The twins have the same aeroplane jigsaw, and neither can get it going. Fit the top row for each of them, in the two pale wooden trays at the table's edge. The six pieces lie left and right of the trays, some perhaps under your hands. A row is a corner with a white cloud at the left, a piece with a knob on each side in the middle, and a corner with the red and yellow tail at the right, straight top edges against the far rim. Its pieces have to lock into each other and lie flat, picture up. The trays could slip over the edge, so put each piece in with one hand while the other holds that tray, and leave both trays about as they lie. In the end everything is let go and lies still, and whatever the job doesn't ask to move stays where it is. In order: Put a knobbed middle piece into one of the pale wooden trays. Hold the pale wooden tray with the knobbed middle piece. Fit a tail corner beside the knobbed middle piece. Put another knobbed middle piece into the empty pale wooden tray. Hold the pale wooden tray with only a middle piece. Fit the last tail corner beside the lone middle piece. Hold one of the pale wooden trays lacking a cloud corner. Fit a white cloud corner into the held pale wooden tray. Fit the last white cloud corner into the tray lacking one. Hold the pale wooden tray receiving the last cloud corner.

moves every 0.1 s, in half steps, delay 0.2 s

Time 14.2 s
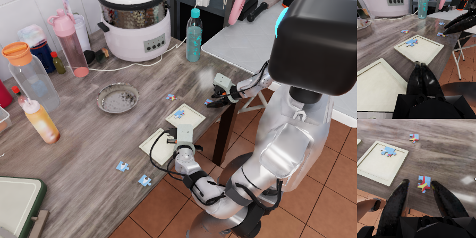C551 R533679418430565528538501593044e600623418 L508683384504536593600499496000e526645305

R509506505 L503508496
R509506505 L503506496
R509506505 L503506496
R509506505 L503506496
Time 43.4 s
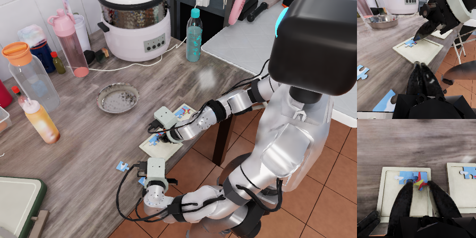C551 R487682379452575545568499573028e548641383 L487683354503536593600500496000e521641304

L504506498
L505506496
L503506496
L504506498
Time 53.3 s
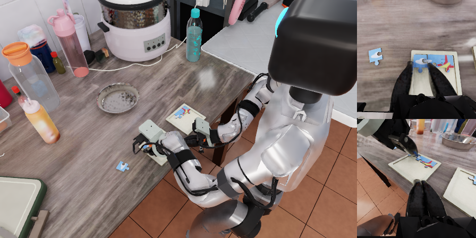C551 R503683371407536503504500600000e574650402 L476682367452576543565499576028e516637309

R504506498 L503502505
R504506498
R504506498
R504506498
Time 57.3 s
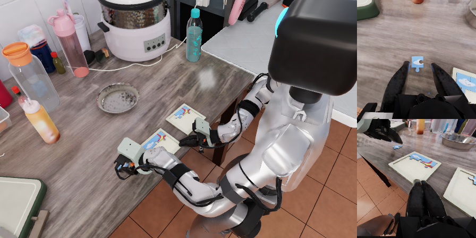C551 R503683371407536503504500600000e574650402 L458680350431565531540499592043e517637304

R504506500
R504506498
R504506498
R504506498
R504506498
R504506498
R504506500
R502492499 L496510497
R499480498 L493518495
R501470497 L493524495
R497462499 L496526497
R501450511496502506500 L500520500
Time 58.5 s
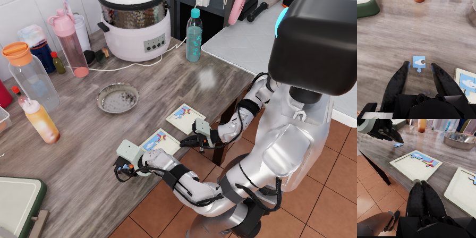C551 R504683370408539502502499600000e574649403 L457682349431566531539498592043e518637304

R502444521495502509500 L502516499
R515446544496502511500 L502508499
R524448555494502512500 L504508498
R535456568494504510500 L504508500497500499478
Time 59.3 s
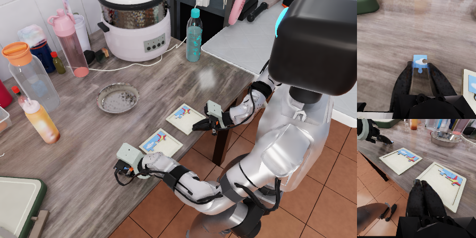C551 R516678386410543504503498600000e586638414 L456685349430564530539499592028e518638305

R529482568496502515500 L503484501498502496494
R518492556498502514500 L513480514498502496504
R508500543500502513500 L518474524500504500500
R497494526502502513500 L540472554500508500500
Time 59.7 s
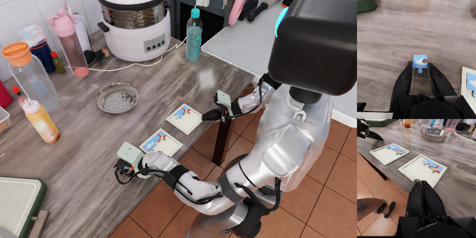C551 R525679397410543504504500600000e595631417 L457684349432566530540500592028e518638305

R490486516501502511500 L560476578500514496500
R486478509501500511500 L579480595498518492500
R487478506501500511500 L583480602497520495500
R486478507501502511500 L585484603497520495500
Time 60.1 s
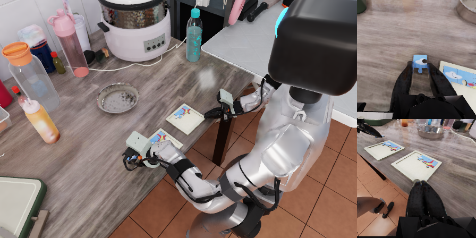C551 R527681401409542504505500600000e597631417 L465681358435568533545500589028e518639307

R486478509501502511500 L586488600495518494500
R490484507501502506500 L586490599495518494500
R493488503 L590494603496520491500
R496494502 L581500590495518494500
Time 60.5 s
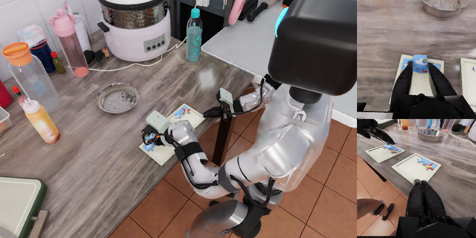C551 R526680401408539504505501600000e596631417 L481679377443572539556500583028e520641318

L579504586495518494500
L559508567496512495500
L541512547496508497500
L515508522
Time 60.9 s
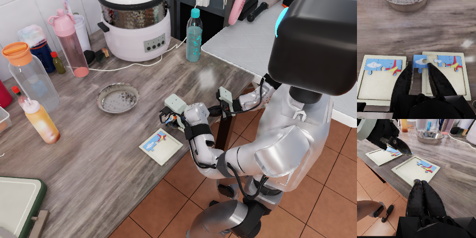C551 R525679401407538504505501600000e596631417 L496679394452576544566499575028e523641330

L503500512
L499494507
L500492509
L502490508
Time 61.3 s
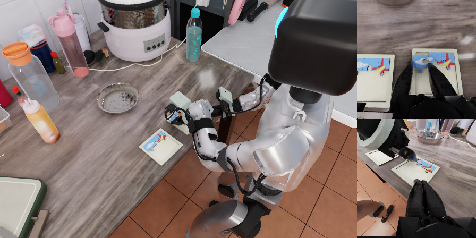C551 R525679401408538504505501600000e596631417 L499682397453577542567500574028e524640334

L502490508
L502492508
L500494504
hold
hold
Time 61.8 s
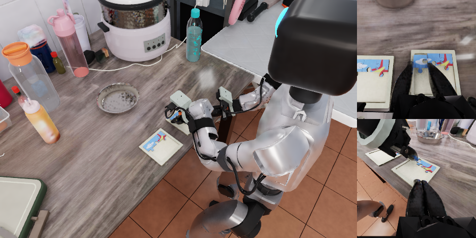C551 R525679401408538504505501600000e596631417 L499681398453577544567499574028e524640335

hold
hold
R503510501500496500500 L497508504
R505520502500494500500 L497514508500496500500
R505526502 L496514506
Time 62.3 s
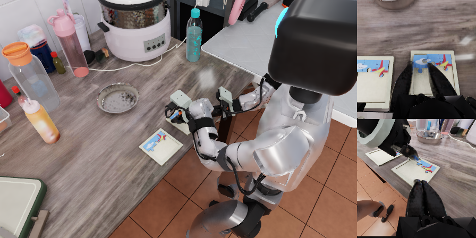C551 R525679401408538504505501600000e596631417 L499681398453576544567499574028e524640335

R504524498 L496508502
R505522497 L497502499
R507522497
R507518497
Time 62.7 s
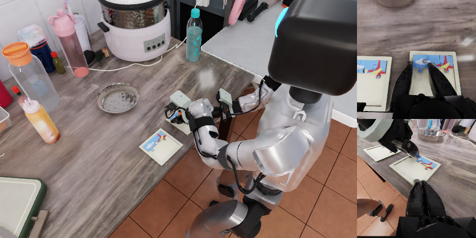C551 R526682402407538503503500600000e596633416 L499682399452576543566499575028e525640336

R505512497
R507512497
R506512495
R507512497
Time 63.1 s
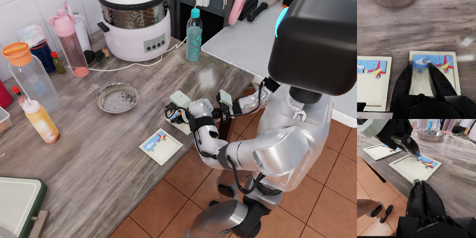C551 R526683402407536502503501600000e596634415 L499682399452576543566499575028e525640336

R507510497
R505510497
R505510497
R505510497
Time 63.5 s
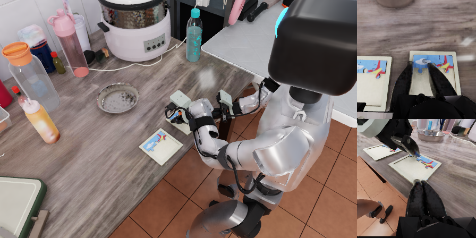C551 R526683402407536503503501600000e596635415 L499682399452576543566499575028e525640336

R505508497
R504506498
R504506498
R504506498
R502504499
R502504499
R504504498
R504504498 L500500500500500500490
R502504499
R502504499 L500502500500500500504
R504504498
R504504498 L500504500500500500490
R504504498 L501506502
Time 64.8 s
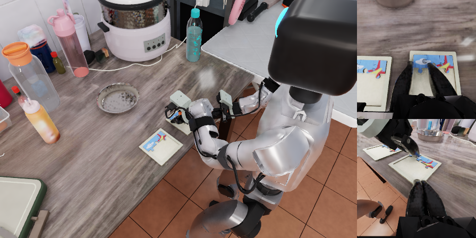C551 R526683402407536503503501600000e596635415 L499682399452576543566499575028e525640336

R504504498 L500506500500500500504
R502504499
R502504499 L498500501
R502504499 L496502502498500501490
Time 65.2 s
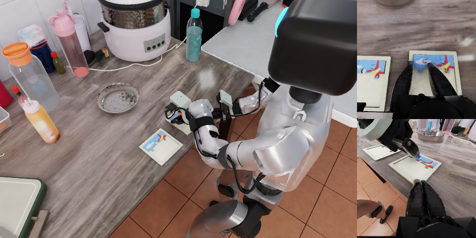C551 R526683402407536503503501600000e596635415 L499683399452576543566499575028e525640337

R504504498 L496502502
R504506498 L498500501500500500504
R504504498
R502504499
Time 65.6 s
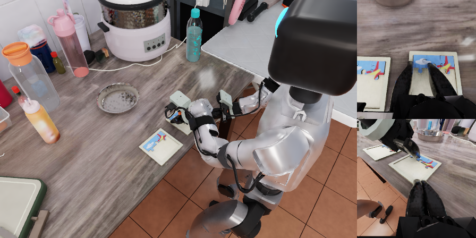C551 R526683402407536503503501600000e596635415 L499683399452577542566500575028e525639337

R504504498 L499500498500500500514
R504506498 L499500498500500500511
R502504499 L499500498500500500507
R504504498
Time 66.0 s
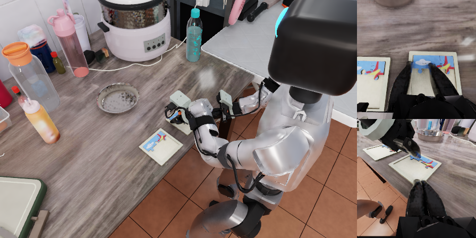C551 R526683402407536503503501600000e596635415 L499683400452576543566500575035e525639337

R504506498
R502504499
R504504498 L502492499
R504506498 L502484499
R502492499 L499462485504514505521
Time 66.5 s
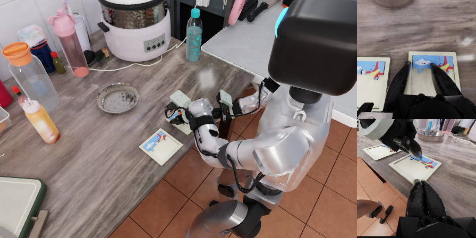C551 R526683402407536503503501600000e596634415 L499683400452576543566500575038e525639336

R499480498 L496444473508530507521
R501470497 L503440474511538508512
R497462499 L515450484512538506500
R513444500497502508540 L514472493508524503500
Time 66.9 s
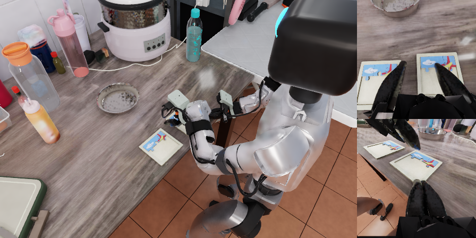C551 R527683402408539502502500600000e597633416 L496676395452573548573502569058e522639331

R527430500498502510540 L511488499504512500500
R520442499497500512540 L508498503
R497458495498498514529
R485472496497500512516
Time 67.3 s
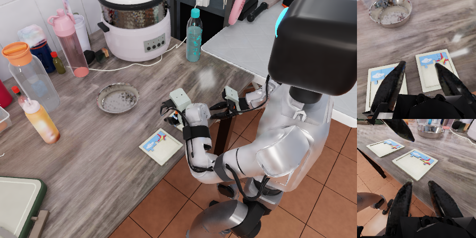C551 R533679402410543503503499600038e600627417 L498672394457570558581501558059e518639325

R487476500498500510506
R487476500498500510500
R487478502498502510500
R490480503500502509500
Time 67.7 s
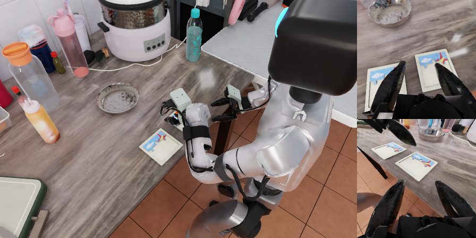C551 R533677401409541502502500600060e601625418 L498672394458570558581501558059e518639325

R493486503
R495492503
R496496502
hold
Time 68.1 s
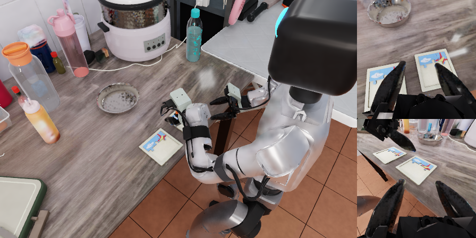C551 R532675401408538502503501600060e601625418 L498672394458570558581501558059e518639325

hold
hold
hold
hold
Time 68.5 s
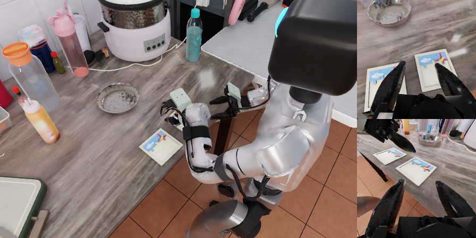C551 R531674402407537502503501600060e601625418 L498672394458570558581501558059e518639325

hold
hold
hold
hold
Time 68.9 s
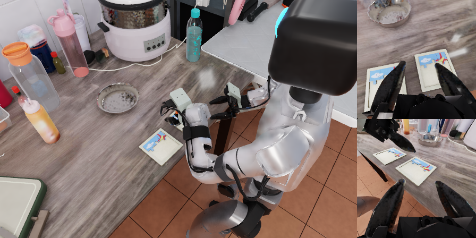C551 R531674402407537502503500600060e601625418 L498672394458570558581501558059e518639325

hold
hold
hold
hold
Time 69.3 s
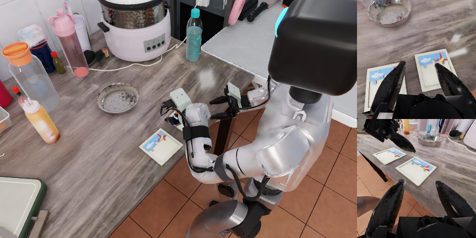C551 R531674402407537502503500600060e601625418 L498672394458570558581501558059e518639325

done
